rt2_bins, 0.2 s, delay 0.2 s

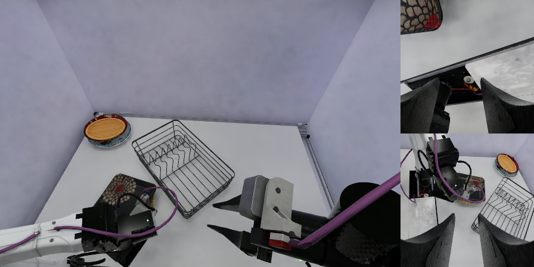R 62 -85 455, 27 94 -20, 95 -22 24, 30. L 80 173 102, 25 8 -97, -46 -87 -19, 55. Camera -71 -63 800, 68 3 -74, 6 -100 1

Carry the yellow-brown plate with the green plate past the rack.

0 129 128 128 129 129 129 173 135 135 124 175 110 86 100
